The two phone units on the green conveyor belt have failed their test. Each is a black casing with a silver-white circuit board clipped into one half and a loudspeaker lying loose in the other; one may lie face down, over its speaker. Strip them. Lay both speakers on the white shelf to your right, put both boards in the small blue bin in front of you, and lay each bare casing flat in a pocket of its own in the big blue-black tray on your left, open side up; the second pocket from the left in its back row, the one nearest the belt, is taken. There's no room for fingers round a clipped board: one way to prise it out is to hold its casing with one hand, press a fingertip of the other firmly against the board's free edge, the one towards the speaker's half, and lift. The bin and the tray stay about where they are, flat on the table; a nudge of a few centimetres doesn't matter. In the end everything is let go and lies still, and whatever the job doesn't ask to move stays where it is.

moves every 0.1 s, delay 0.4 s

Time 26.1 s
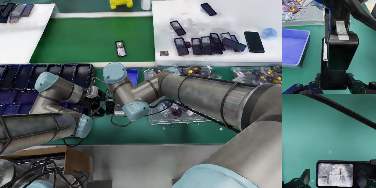C563 R477685323500600500400500500087 L460684323558582500501500400051

R500505499
R500504499
R500504499
R501503498500500500486
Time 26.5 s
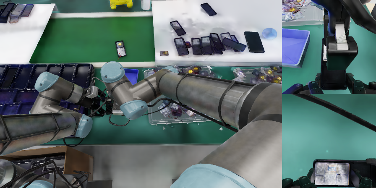C563 R477685323500600500400500500071 L460684323558582500501500400051

R502502498499500500485
R502502498499500500485
R503501498
R501501499499500500493
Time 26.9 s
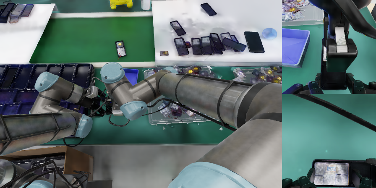C563 R476686323500600501400500500072 L460684323558582500501500400051

R502501498500500500493
R501501498500500500493
hold
hold
